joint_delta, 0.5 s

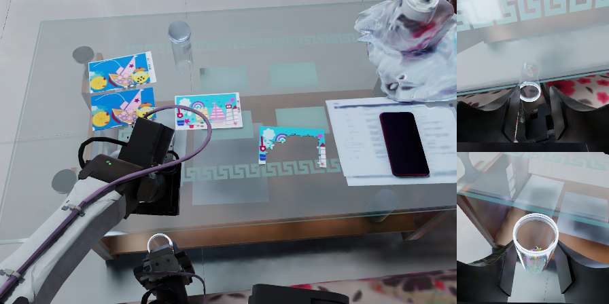R joints 79 144 74 53 62 13, 247 181 -39, 96 26 -13, 27 -96 3, 51. L joints -24 91 67 -43 -4 -15, 306 167 67, 37 -9 -93, -14 -99 4, 42. Camera 12 49 794, 49 -3 -87, -7 -100 -1

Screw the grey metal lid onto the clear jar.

R505500499499509505489 L493567625439440435531
